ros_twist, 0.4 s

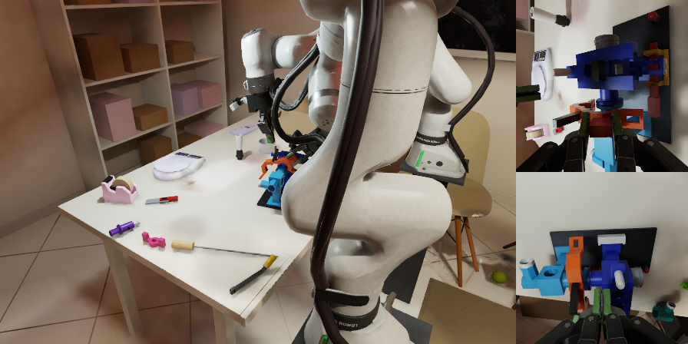R 438 44 204, -17 -4 -99, 24 -97 0, 0. L 339 59 163, 71 -15 -69, -70 -15 -70, 24. Camera -104 936 642, 49 -73 -48, -83 -55 -1

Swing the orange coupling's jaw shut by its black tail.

right_twist: {linear: {x: 0.003, y: 0.003, z: -0.002}, angular: {x: 0.00, y: 0.00, z: 0.00}}
right_gripper: {position: 0.000}
left_twist: {linear: {x: -0.001, y: 0.000, z: 0.000}, angular: {x: -0.02, y: -0.01, z: -0.01}}
left_gripper: {position: 0.000}
